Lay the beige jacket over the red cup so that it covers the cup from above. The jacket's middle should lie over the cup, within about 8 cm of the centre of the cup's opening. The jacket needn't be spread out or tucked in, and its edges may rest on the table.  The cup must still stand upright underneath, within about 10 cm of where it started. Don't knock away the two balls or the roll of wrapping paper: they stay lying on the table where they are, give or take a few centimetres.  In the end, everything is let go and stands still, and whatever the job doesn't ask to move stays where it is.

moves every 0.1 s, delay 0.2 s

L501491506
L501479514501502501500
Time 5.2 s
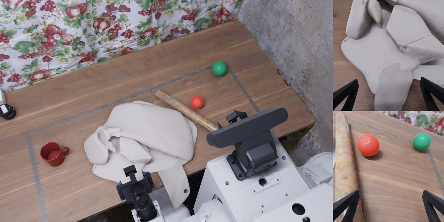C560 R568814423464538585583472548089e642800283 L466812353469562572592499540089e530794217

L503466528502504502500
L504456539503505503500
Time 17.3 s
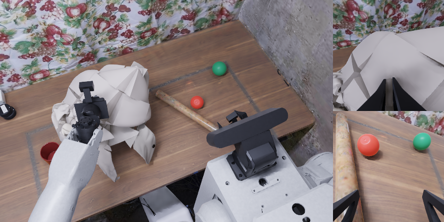C560 R568814423464538585583472548090e642800283 L435741402489549586599499513009e410740255

L460503494
L465501495498497501492
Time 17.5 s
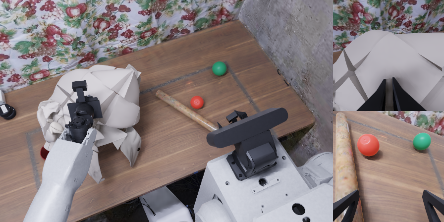C560 R568814423464538585583472548090e642800283 L432740402489549587599499513009e409738253

L467500496
L470502496499500499492e498480490
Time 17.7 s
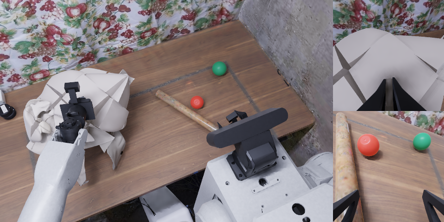C560 R568814423464538585583472548090e642800283 L423741401489550586599499513009e408733249

L463504495
L466502494498498502492
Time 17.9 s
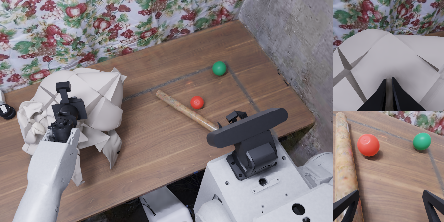C560 R568814423464538585583472548090e642800283 L419741401490550586599498512009e408729247

L467502496498498501492
L469506496
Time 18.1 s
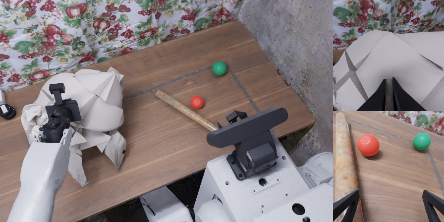C560 R568814423464538585583472548090e642800283 L412742399490551585599498513009e407726245

L461508495498499500492
L466507495498497501492
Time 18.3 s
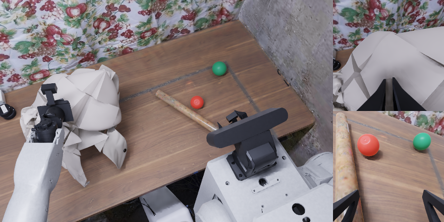C560 R568814423464538585583472548090e642800283 L408741399489552585599499513009e407724245

L470510496498498500492
L473516496497500499492
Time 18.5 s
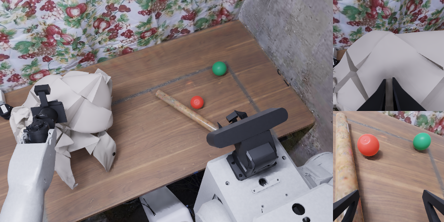C560 R568814423464538585583472548090e642800283 L400743398489553584599499513009e407723244

L467521495497500499492
L473517496497499499492
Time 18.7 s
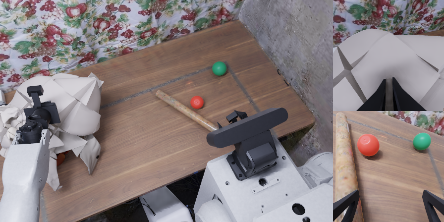C560 R568814423464538585583472548090e642800283 L395744398490553584599499513009e407722244

L480519497498499499492
L483525498498500499492
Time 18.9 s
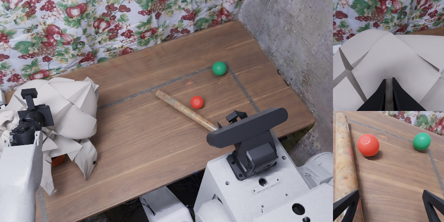C560 R568814423464538585583472548090e642800283 L388748397489555582599500513009e407723244

L478531497497500499492
L481525497497499499492
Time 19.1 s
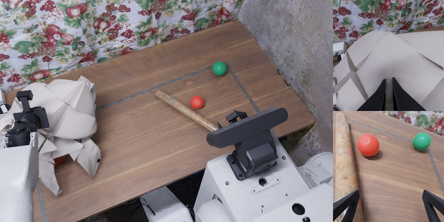C560 R568814423464538585583472548090e642800283 L386751397489556582599500513009e407724244

L489527498497498499492
L496531499498500498492
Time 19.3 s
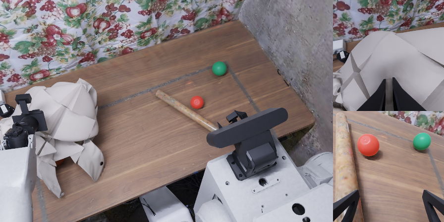C560 R568814423464538585583472548090e642800283 L381757396489558581599500513009e408726245

L495538499497500498492
L495532498497499498492
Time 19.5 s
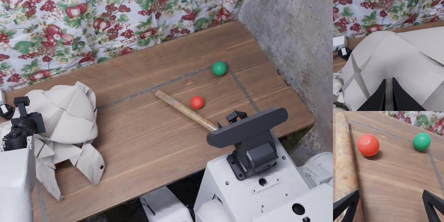C560 R568814423464538585583472548090e642800283 L380761396489559580599500513009e408728246

L498529498497499499492
L500524499
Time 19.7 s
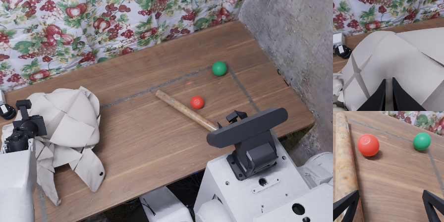C560 R568814423464538585583472548090e642800283 L379768396490560579599500513009e408731246

L499522499
L499522498499500498492
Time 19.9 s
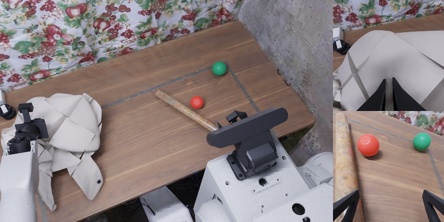C560 R568814423464538585583472548090e642800283 L379772396489561578599500514009e409733247

L500521497
L500518498
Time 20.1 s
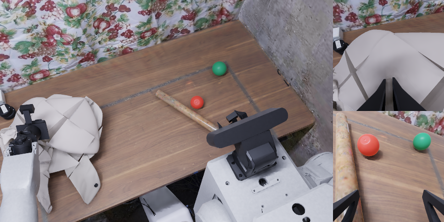C560 R568814423464538585583472548090e642800283 L379775396489561579599500513009e409734247

L500516498
L500515498
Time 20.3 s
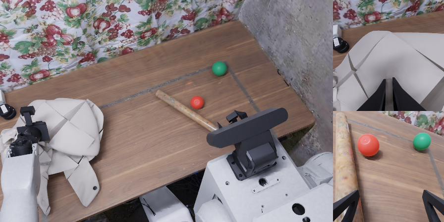C560 R568814423464538585583472548090e642800283 L378778396490561578599500513009e409735248

L500514497
L500515497
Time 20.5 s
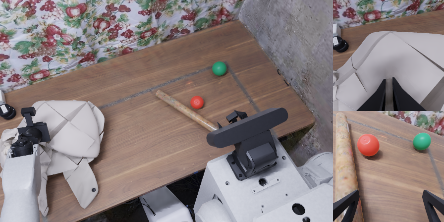C560 R568814423464538585583472548090e642800283 L378779396490561579599500513009e409736248

L499516497e503509501
L500513497e503508501
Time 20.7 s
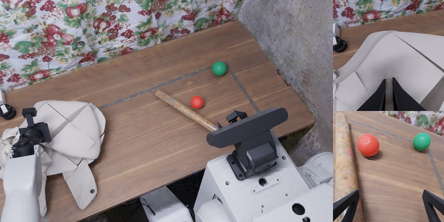C560 R568814423464538585583472548090e642800283 L379780396490561579599499513009e410737248

L500510497
L501511496497499499492
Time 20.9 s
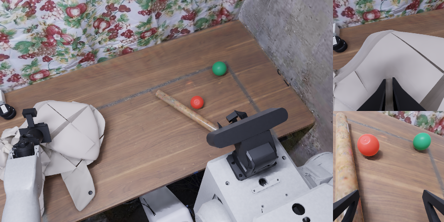C560 R568814423464538585583472548090e642800283 L379781396490561579599500513009e410737248

L500508496
L500507496
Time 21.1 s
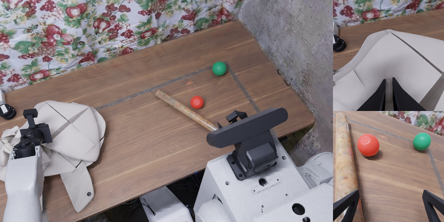C560 R568814423464538585583472548090e642800283 L379783397490561579599499513009e410739248

L499507497
L500507497
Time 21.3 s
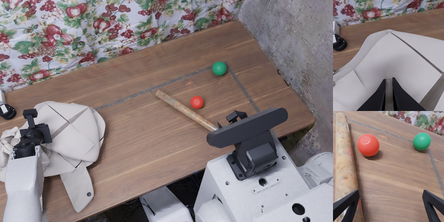C560 R568814423464538585583472548090e642800283 L379783396490561578599500514009e410739248

L501505498
L500503498
L500502499
hold
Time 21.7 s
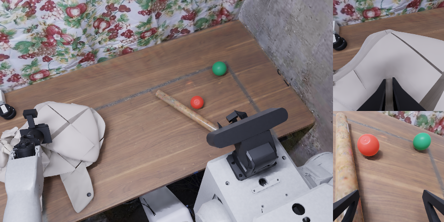C560 R568814423464538585583472548090e642800283 L379783396490561578599500514009e410739248

hold
hold
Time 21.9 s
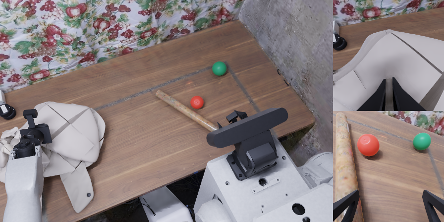C560 R568814423464538585583472548090e642800283 L379783396490562578599500514009e410739248

hold
hold
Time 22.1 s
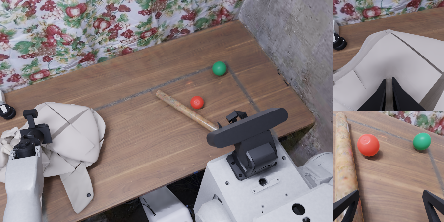C560 R568814423464538585583472548090e642800283 L379783396490562578599500514009e410739248

L500500500500500500524
L500500500500500500524
L500500500500500500519
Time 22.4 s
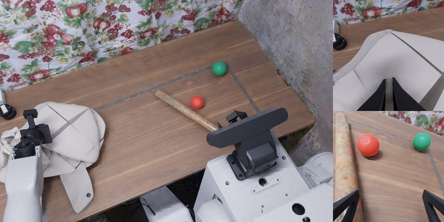C560 R568814423464538585583472548090e642800283 L379783396490562578599500514011e410739248

hold
hold
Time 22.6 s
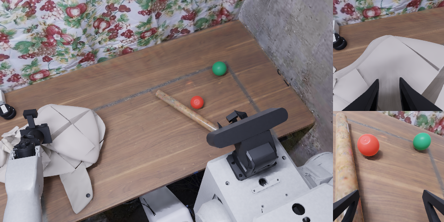C560 R568814423464538585583472548090e642800283 L379783396490562578599500514029e410739248

hold
hold
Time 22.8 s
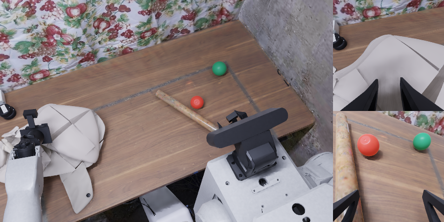C560 R568814423464538585583472548090e642800283 L379783396489562578599500514031e410739248

L501492498500500500540
L502483495500500500540
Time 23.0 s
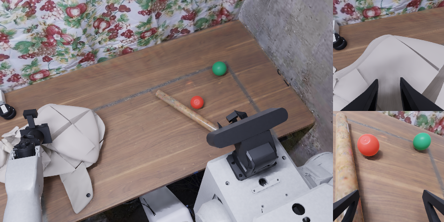C560 R568814423464538585583472548090e642800283 L379783396489562578599500514031e410739248

L504469487501500500540
L507458481501500501525
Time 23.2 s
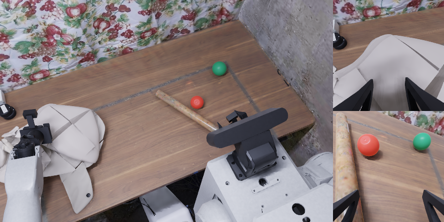C560 R568814423464538585583472548090e642800283 L379783395490562578599499514056e410738248

L506464478501500502513
L504475482
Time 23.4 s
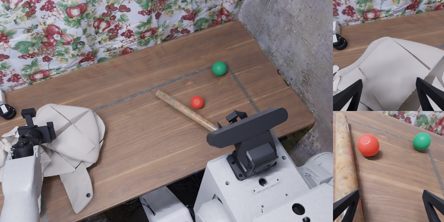C560 R568814423464538585583472548090e642800283 L380778394490562578599498514077e409735246

L506484483501501501500
L507485485
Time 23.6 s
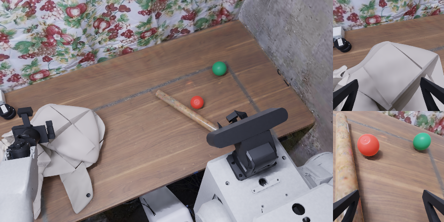C560 R568814423464538585583472548090e642800283 L381768390489560579599499515090e408722240

L508487484501501501500
L505483485
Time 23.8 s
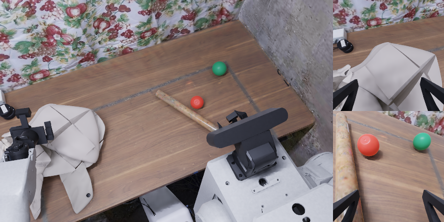C560 R568814423464538585583472548089e642800283 L381765388489559580599499515090e408716238

L503488491
L501495496e501484499
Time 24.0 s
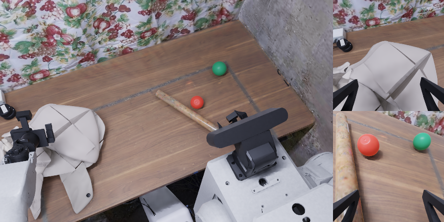C560 R568814423464538585583472548089e642800283 L383764385490558580599498514090e408707236

hold
L502504499
